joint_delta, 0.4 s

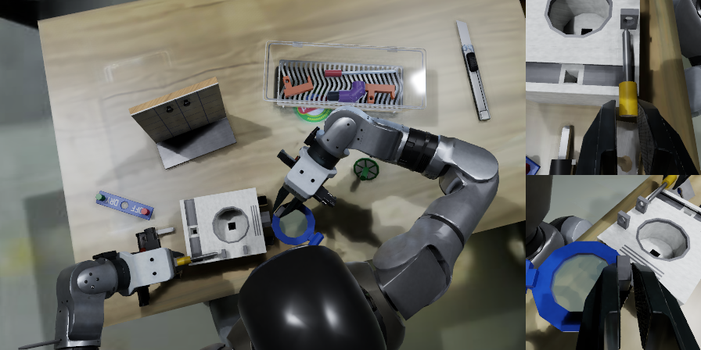R joints -35 -65 36 -20 38 4 71, 160 -46 104, -34 81 -49, 91 41 4, 9. L joints -8 82 -14 -19 -30 -3 -74, 163 139 73, -15 -68 -72, -97 25 -3, 12. Camera 100 19 931, 15 -8 -99, -46 -89 0

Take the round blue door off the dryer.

R563539531637423328585491 L500500500500500500500488
